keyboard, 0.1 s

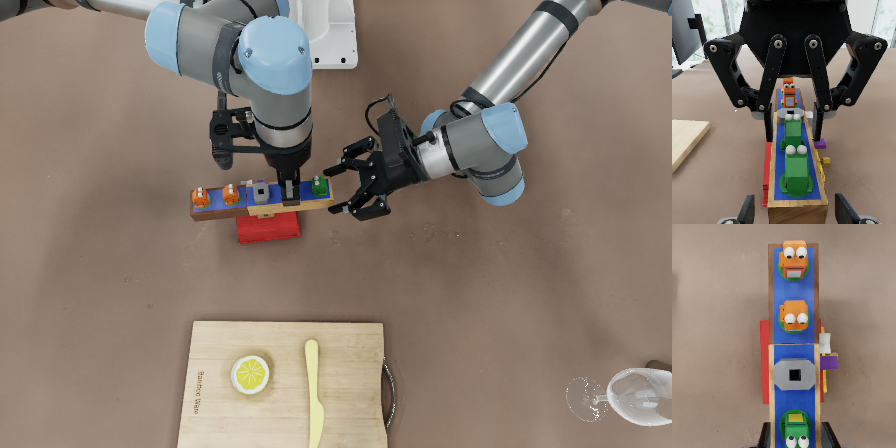R -51 673 357, -1 100 0, -11 0 99, 46. L 17 702 364, -86 50 -11, -11 1 99, 71. Camera 803, 4 92 39, 100 -4 0

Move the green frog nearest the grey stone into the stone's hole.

R> x1 L> a1 x1
